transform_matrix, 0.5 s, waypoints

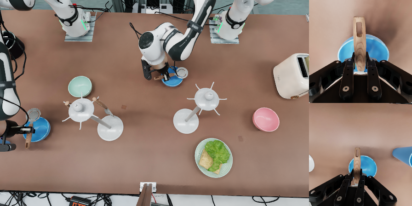R 721 -594 119, -7 1 -100, 4 -100 -2, 24. L 376 103 81, -7 32 -94, -98 -20 0, 24. Camera 836 31 931, -32 0 -95, -2 100 0
right matrix: 0.996 0.041 -0.074 0.721 0.042 -0.999 0.012 -0.594 -0.073 -0.015 -0.997 0.119; gripper: 0.024
left matrix: 0.192 -0.979 -0.068 0.376 -0.924 -0.204 0.323 0.103 -0.330 0.001 -0.944 0.081; gripper: 0.024

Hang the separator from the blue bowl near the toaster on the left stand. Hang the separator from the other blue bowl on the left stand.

right matrix: 0.986 0.168 -0.016 0.564 0.169 -0.985 0.044 -0.442 -0.009 -0.046 -0.999 0.201; gripper: 0.000
left matrix: 0.157 -0.987 -0.044 0.399 -0.987 -0.156 -0.029 0.181 0.021 0.048 -0.999 0.190; gripper: 0.000
